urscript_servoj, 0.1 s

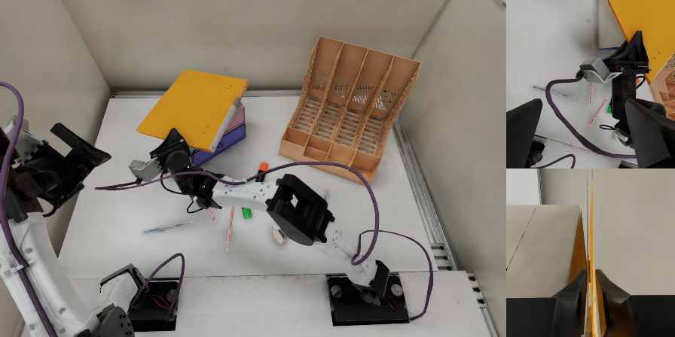R joints 62 140 108 28 30 -86, 412 229 191, 84 54 -8, 8 2 100, 8. L joints 30 57 85 -72 20 -23, 213 350 326, 75 3 -66, 47 -72 51, 93. Camera -109 11 856, 52 -2 -86, -2 -100 1
servoj([1.0787, 2.4503, 1.8793, 0.4847, 0.5151, -1.5045]) # right
rq_move(232) # right
servoj([0.5305, 0.9913, 1.4752, -1.2638, 0.3562, -0.3964]) # left
rq_move(0) # left

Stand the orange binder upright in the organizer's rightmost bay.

servoj([1.0643, 2.1568, 1.5906, 0.6827, 0.6455, -1.3479]) # right
rq_move(255) # right
servoj([0.5202, 0.9899, 1.4572, -1.2623, 0.3766, -0.2962]) # left
